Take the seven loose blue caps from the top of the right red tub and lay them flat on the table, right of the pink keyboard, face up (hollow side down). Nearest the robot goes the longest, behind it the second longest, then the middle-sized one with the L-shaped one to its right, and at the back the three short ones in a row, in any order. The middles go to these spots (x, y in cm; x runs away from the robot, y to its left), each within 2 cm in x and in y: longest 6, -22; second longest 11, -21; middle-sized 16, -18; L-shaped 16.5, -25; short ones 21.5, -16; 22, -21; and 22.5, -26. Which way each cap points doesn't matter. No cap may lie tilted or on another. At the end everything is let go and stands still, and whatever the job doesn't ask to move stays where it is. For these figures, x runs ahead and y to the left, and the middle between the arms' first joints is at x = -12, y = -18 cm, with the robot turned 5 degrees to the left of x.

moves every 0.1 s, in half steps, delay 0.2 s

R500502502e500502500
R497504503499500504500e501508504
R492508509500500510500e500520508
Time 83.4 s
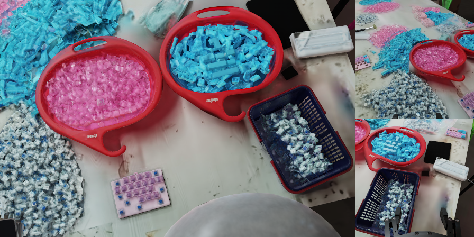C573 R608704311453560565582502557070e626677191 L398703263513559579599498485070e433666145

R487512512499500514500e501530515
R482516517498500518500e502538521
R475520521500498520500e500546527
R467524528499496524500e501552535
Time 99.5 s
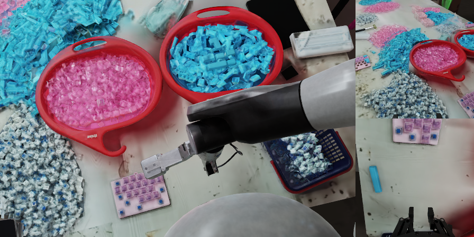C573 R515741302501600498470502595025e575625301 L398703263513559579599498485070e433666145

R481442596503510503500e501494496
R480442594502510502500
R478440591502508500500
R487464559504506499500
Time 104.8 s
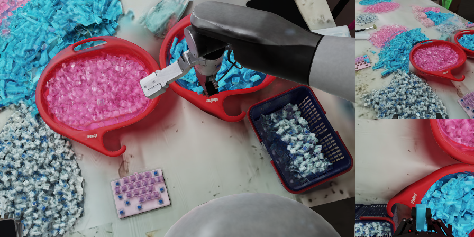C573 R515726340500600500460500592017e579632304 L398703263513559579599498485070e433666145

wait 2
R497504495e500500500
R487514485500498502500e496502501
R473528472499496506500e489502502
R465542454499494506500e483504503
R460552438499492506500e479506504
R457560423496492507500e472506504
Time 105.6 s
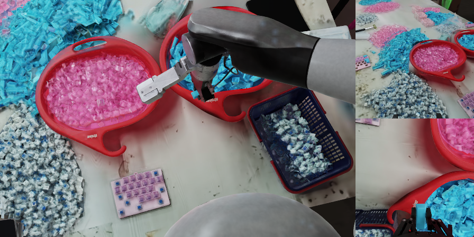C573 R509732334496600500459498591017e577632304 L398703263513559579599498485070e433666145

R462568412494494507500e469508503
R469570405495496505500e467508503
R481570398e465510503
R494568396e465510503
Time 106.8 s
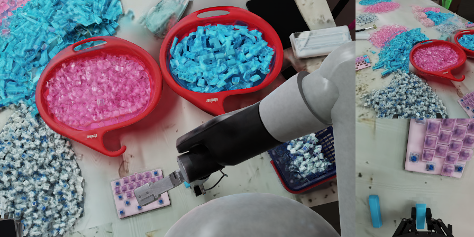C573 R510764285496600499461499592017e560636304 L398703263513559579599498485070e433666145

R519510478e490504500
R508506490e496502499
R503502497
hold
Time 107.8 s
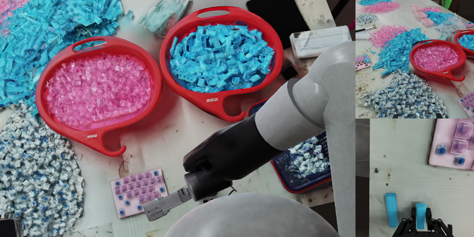C573 R514766280500600500461500592017e558638304 L398703263513559579599498485070e433666145

R500510500e535544518
R497506495498502502514
R497502497500500500509
R498500502500500500506
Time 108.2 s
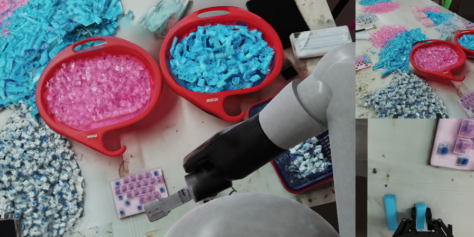C573 R515768280500600500461500592020e561643306 L398703263513559579599498485070e433666145

hold
hold
hold
R498488502
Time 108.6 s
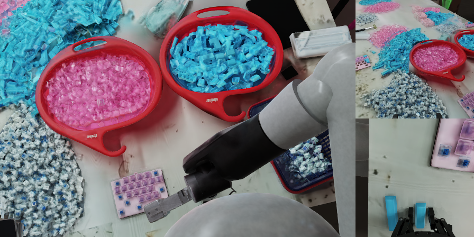C573 R514768280500600500460500592027e562643306 L398703263513559579599498485070e433666145

R500474500
R497456522e536486502
R493446541e543476499
R485442568502504502500
R483442588502506500500
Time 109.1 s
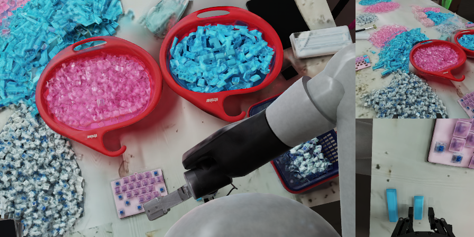C573 R514761283501600499460501592027e566639306 L398703263513559579599498485070e433666145

R483442599504508501500
R485442599504506501500
R485442597504506501500
R485442597504506501500e516482493
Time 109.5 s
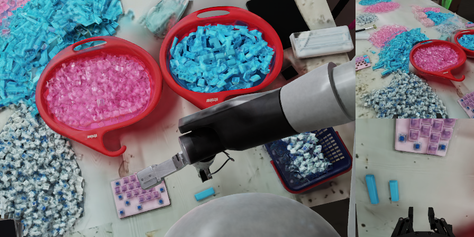C573 R511750300501600498463502593027e570632304 L398703263513559579599498485070e433666145

R486442595504506501500e513490497
R483442590502508502500
R482442592502506502500
R484442595
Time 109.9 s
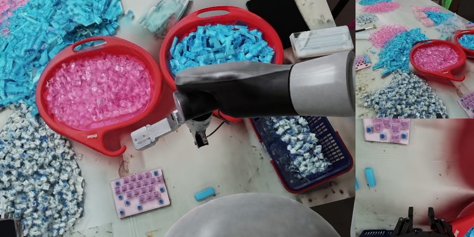C573 R509739318500600499467501594027e571628302 L398703263513559579599498485070e433666145

R486442593502506500500e485502501
R487444591502506500500e485512505
R489470553
R492492517
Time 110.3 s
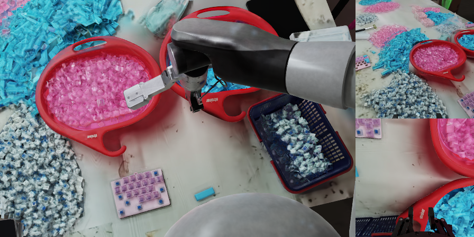C573 R507727337500600499470501595027e568626301 L398703263513559579599498485070e433666145

R497500497
hold
hold
R496502507e498504502
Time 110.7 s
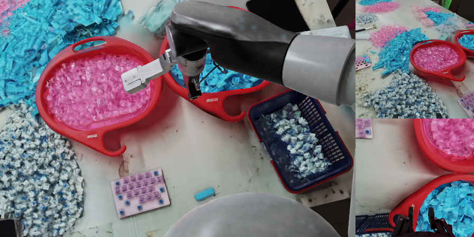C573 R506726339500600500471500596027e567628302 L398703263513559579599498485070e433666145

R494510529502500502500e494520509
R496522558501500506500e492540517
R504534579499500506500e490556520
R520544590e487568522
R534554589e488576520
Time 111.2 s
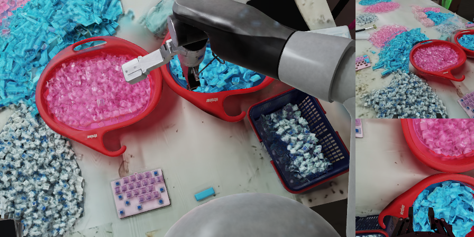C573 R506729350497600500470499595027e566634304 L398703263513559579599498485070e433666145

R550558580e490574516
R560558564499502496500e494566511
R558548545499502494500e494554507
R536532522499502496500e497536503
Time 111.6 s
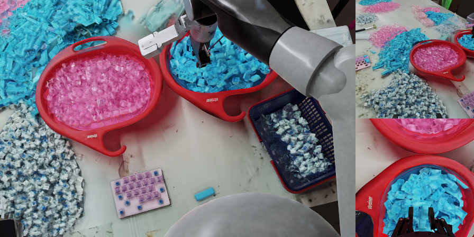C573 R516739367498600501470499595027e564647307 L398703263513559579599498485070e433666145

R514514509e498516502
R502504502
hold
hold
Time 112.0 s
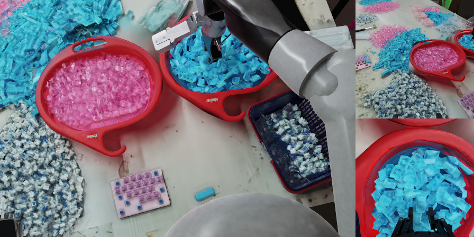C573 R520742370500600500471500596027e563652308 L398703263513559579599498485070e433666145

hold
R498508500
R498514502500502500500
R498518502
R500518500
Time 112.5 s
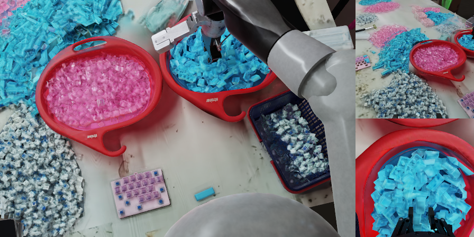C573 R520744370500600500471500596027e563653308 L398703263513559579599498485070e433666145

R500516500
R500512500
R500506500500500500495
R500502500500500500495
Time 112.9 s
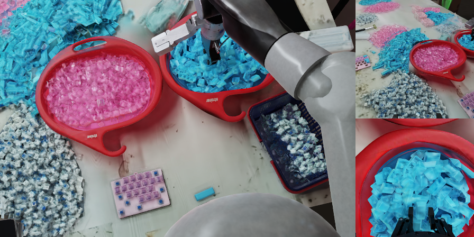C573 R520747370500600500471500596027e562655308 L398703263513559579599498485070e433666145

R500500502500500500494
R500500502500500500494
R500500500500500500494
R500500500500500500494
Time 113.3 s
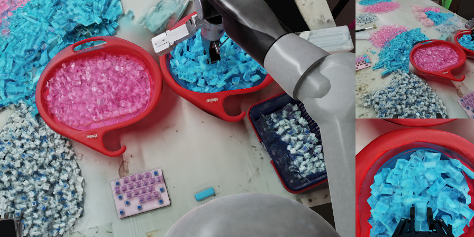C573 R520747370500600500471500596018e562656308 L398703263513559579599498485070e433666145

R500500500500500500494
R500500500500500500495
R500500500500500500495
R500488500500500500507
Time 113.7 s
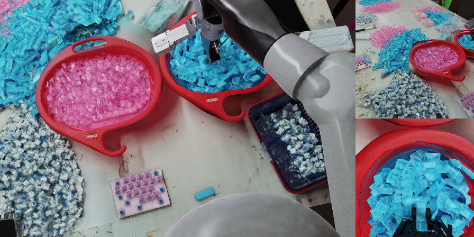C573 R520747370500600500471500596017e562655308 L398703263513559579599498485070e433666145

R500474500
R494456482
R487444465
R478436442502496500500
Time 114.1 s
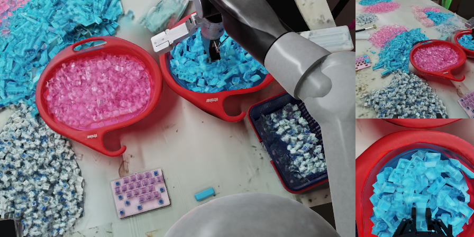C573 R519743368500600499472501596017e564651308 L398703263513559579599498485070e433666145

R472436429502490500500
R470436420502488502500
R470436422502490502500
R470436420502488500500
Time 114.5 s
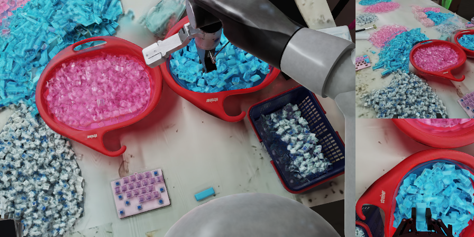C573 R514732354500600499467501594017e570639306 L398703263513559579599498485070e433666145

R468436420502488500500
R481460455502492500500
R494482490
hold
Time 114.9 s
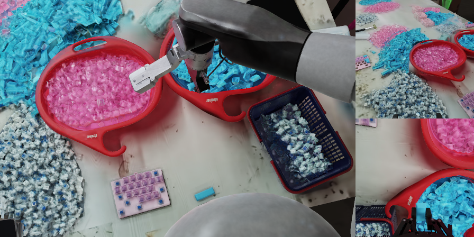C573 R509722340500600500461500592017e574631303 L398703263513559579599498485070e433666145

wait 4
R499506496e502504502
R491526486500502502500e501512504
R482552470497502503500e500524510
R480576451497502505500e497536514
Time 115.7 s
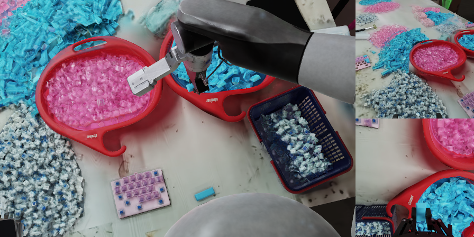C573 R508723339500600501461499592017e574631303 L398703263513559579599498485070e433666145

R479590434497502505500e499544516
R484598421e497552516
R487602407496502501500e495560515
R495600399e497564516
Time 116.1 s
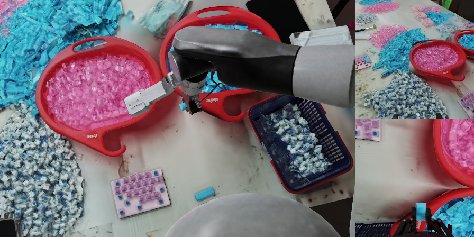C573 R504739329496600501463498593017e574638306 L398703263513559579599498485070e433666145

R505592393497500497500e497564512
R511580394e498562510
R514566397497496495500e499560506
R518552408497496495500e499554504
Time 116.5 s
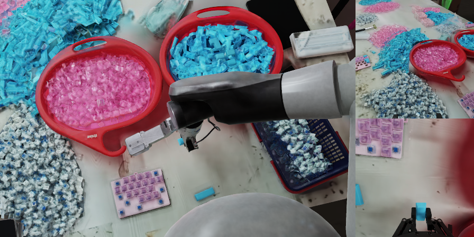C573 R504757309497600501464498593017e574650308 L398703263513559579599498485070e433666145

R515540421497496497500e502544502
R515526440498496498500e502534500
R508514463e500522500
R504506482e500510500
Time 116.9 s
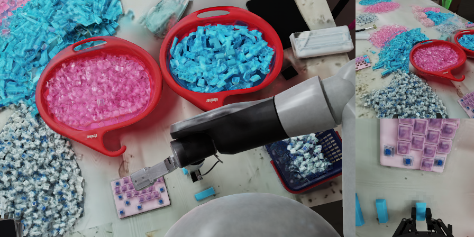C573 R507765295500600501461499592017e574658309 L398703263513559579599498485070e433666145

R501502494
hold
hold
hold
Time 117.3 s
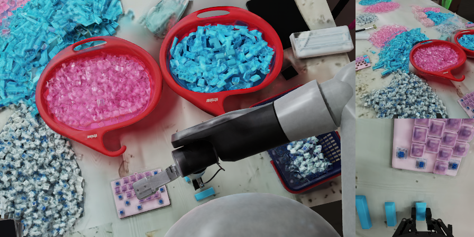C573 R508766292500600500461500592017e574659309 L398703263513559579599498485070e433666145

R500508498
R498512500
R500512502e480482500
R500508500e475472501
R500502508502498498514
R499500506502498498509
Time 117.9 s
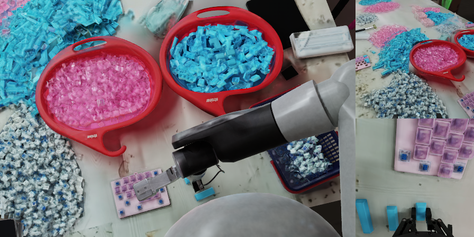C573 R508768291500600499461501592017e572659309 L398703263513559579599498485070e433666145

R499500506502500500506
R499498504
hold
hold
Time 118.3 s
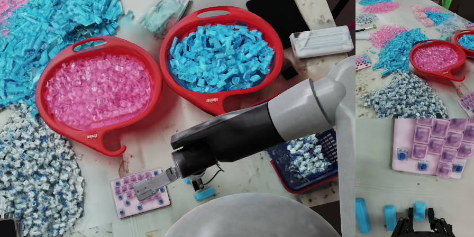C573 R508768292500600500461500592027e571657309 L398703263513559579599498485070e433666145

R498486502
R498474502
R498464502500500500519
R500462502500500500519e487444495
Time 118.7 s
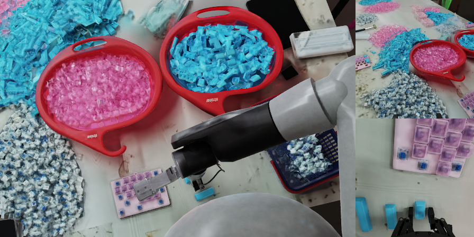C573 R508766292500600500461500592027e571654308 L398703263513559579599498485070e433666145

R501454525502500500513e488424491
R503444552
R502440578
R504440597506504501500
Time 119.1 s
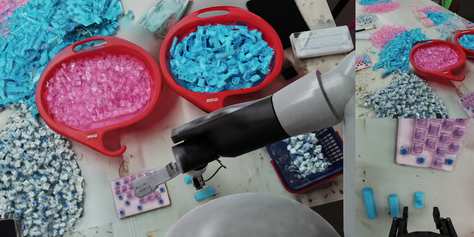C573 R508757295500600499461501592045e571644307 L398703263513559579599498485070e433666145

R506438608510508502500
R506438606507508504500
R504438603507506504500
R506438604508506502500
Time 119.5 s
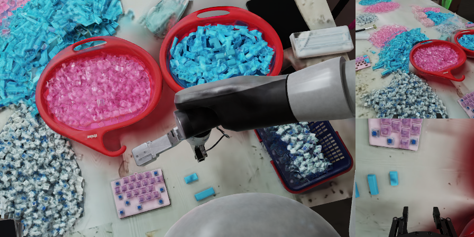C573 R509746313499600501463498593045e573634304 L398703263513559579599498485070e433666145

R505438601508506502500
R504438603508506502500e507490495
R503462562e506500499
R500488520
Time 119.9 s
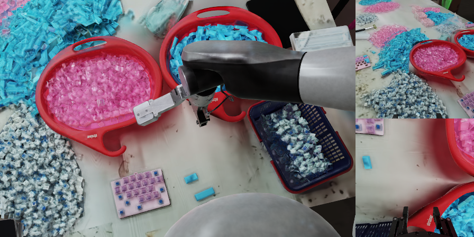C573 R511733333499600506466494594045e575628302 L398703263513559579599498485070e433666145

R500500500
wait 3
R499502506e498502502
R493504521500500502500e493510505
R487506540499500504500e488518508
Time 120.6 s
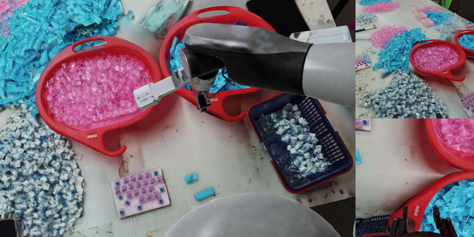C573 R510732337497600507467493594045e575629303 L398703263513559579599498485070e433666145

R485510558499502506500e485528511
R487514571498502508500e481536514
R493516582501502506500e478542516
R503518589501500504500e474548515
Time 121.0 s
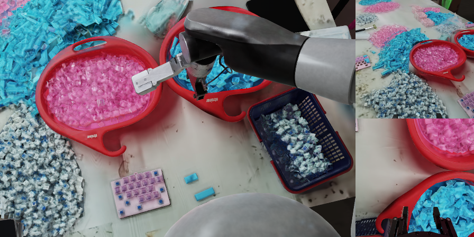C573 R508733347493600506468492594045e572634304 L398703263513559579599498485070e433666145

R512522586e474554515
R525524585e473556513
R535528577500502498500e474556509
R546528569501502496500e476554507
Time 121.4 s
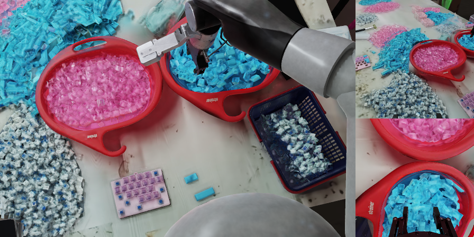C573 R510736366491599506468491594045e568643307 L398703263513559579599498485070e433666145

R551526556499500494500e479552504
R553522546500500492500e481546502
R544520532499500494500e484540501
R536516522499502496500e488530499
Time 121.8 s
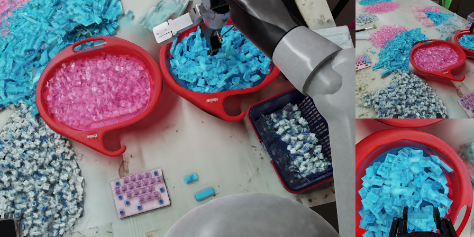C573 R521740378495600507467492594045e564652308 L398703263513559579599498485070e433666145

R522512511e492518500
R507506504e496508499
hold
hold
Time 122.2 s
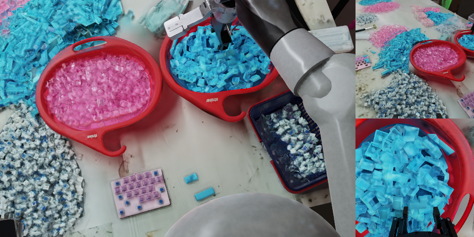C573 R526742381497600506468493594045e562657308 L398703263513559579599498485070e433666145

hold
hold
R500508498
R500514498
R500518498
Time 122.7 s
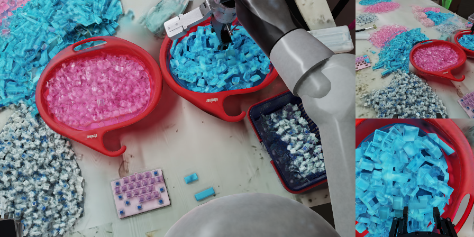C573 R526742381497600506468493594045e562657308 L398703263513559579599498485070e433666145

R500518498
R500516500
R500512500
R500508500500500498495
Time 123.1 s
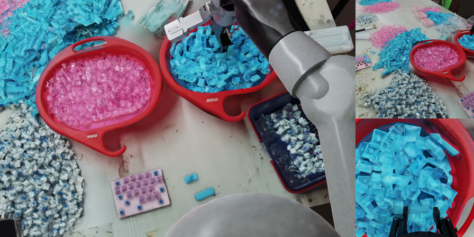C573 R526745381497600506468493594045e562659308 L398703263513559579599498485070e433666145

R500502502500500498495
R500500500500500500494
R502502500500500500494
R502500500500500500494
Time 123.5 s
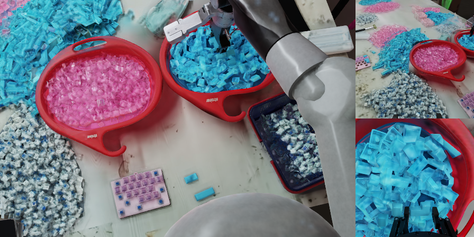C573 R526746381498600506467493594040e561660308 L398703263513559579599498485070e433666145

R500498502500500500494
R500500500500500500494
R500502500500500500495
R500500500500500500495
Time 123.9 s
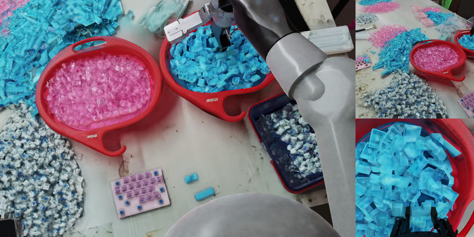C573 R526746381498600506467493594037e561659308 L398703263513559579599498485070e433666145

R502486500500500500507
R500474500
R497454483
R491444463
R485432435
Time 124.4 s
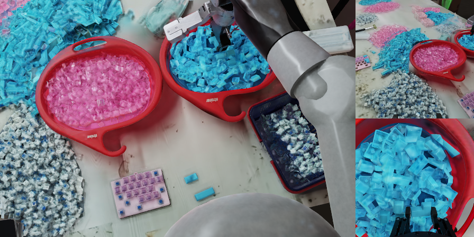C573 R525743379498600506468494594037e564654308 L398703263513559579599498485070e433666145

R481430416502496500500
R479428408502494500500e567424482
R479428408502494502500e556434477
R477430407502494502500
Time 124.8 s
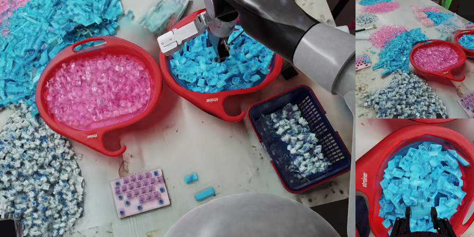C573 R522731363499600506466494594037e575639306 L398703263513559579599498485070e433666145

R479430409
R477430407502496500500
R477432407502494502500
R477432407502494502500
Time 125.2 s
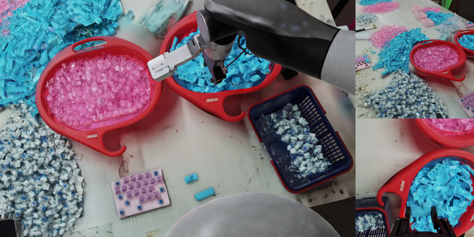C573 R517716341498600506463494593037e584627300 L398703263513559579599498485070e433666145

R479432408e511444466
R487458446e501460476
R496482489
hold
